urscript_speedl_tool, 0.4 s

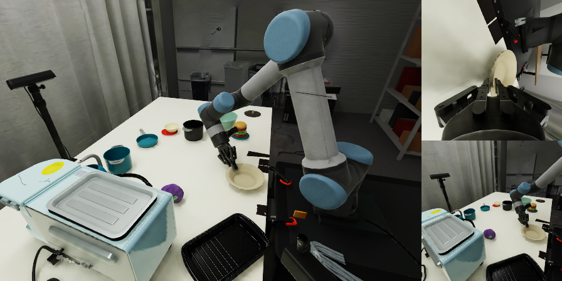R 100 572 739, 42 69 -58, 40 -72 -57, 14. Camera 608, 0 51 86, 100 0 0

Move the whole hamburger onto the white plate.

speedl(in_tool([0.001, 0.011, -0.101, 0.01, 0.00, 0.00]), a=5)
rq_move(182)
